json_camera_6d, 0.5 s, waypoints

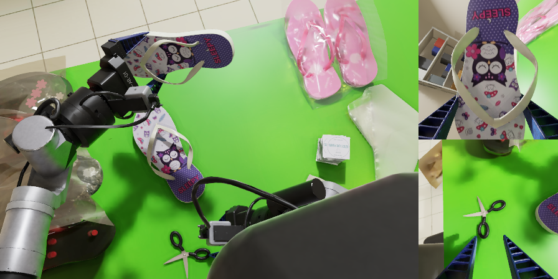R 6 220 839, -67 33 66, -7 -92 39, 44. L -107 -168 789, 64 -66 39, 31 70 65, 90. Camera 926, 0 -29 -96
{"right": {"position": [0.006, 0.220, 0.839], "rotation": [-0.735, -0.215, -0.643, -0.073, -0.918, 0.391], "gripper": 0.044}, "left": {"position": [-0.107, -0.168, 0.789], "rotation": [0.699, 0.293, -0.653, 0.313, 0.695, 0.647], "gripper": 0.090}}

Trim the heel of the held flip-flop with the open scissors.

{"right": {"position": [-0.007, 0.245, 0.851], "rotation": [-0.766, -0.120, -0.632, -0.092, -0.952, 0.293], "gripper": 0.044}, "left": {"position": [-0.105, -0.169, 0.792], "rotation": [0.701, 0.231, -0.674, 0.350, 0.713, 0.608], "gripper": 0.049}}
